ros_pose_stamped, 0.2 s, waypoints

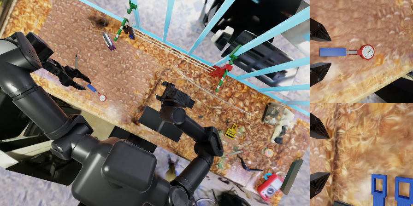R 364 34 72, -3 42 -91, -100 -8 -1, 66. L 155 446 49, -10 -49 -87, -98 21 -1, 43. Camera 295 32 996, -1 -1 -100, 52 -86 0
right_pose: {position: {x: 0.3640, y: 0.0342, z: 0.0721}, orientation: {x: -0.717, y: 0.664, z: 0.155, w: 0.148}}
right_gripper: {position: 0.0660}
left_pose: {position: {x: 0.1554, y: 0.4463, z: 0.0487}, orientation: {x: 0.608, y: -0.751, z: 0.166, w: 0.198}}
left_gripper: {position: 0.0430}

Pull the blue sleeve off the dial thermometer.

right_pose: {position: {x: 0.3643, y: 0.0340, z: 0.0722}, orientation: {x: -0.716, y: 0.664, z: 0.155, w: 0.148}}
left_pose: {position: {x: 0.1544, y: 0.4420, z: 0.0419}, orientation: {x: 0.608, y: -0.750, z: 0.167, w: 0.198}}
left_gripper: {position: 0.0441}
